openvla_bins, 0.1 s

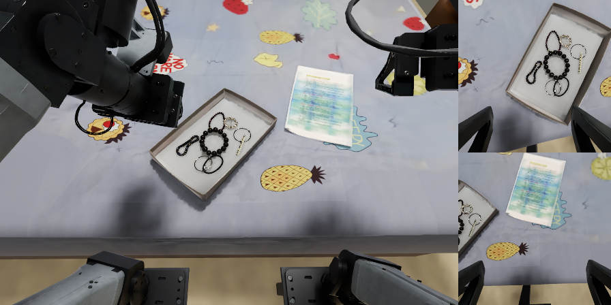R 262 -99 327, 2 -3 100, 100 1 -2, 98. L -123 -77 405, 9 2 100, 98 17 -10, 75. Camera 559, 1 -50 -87

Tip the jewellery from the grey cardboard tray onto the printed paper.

129 130 126 130 130 129 255 137 132 134 129 131 132 181
